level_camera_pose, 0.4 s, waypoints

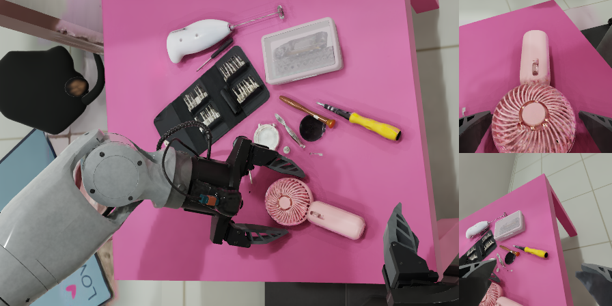R -63 520 -45, -37 60 71, 86 52 1, 79. L -289 673 -41, 60 77 -20, -32 1 -95, 79. Camera 701, -50 87 4, 87 50 0
R484630239463560571586552501079 L428668240560577480468501405079

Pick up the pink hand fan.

R484630239462560571584554499079 L428668240560577480467501405039
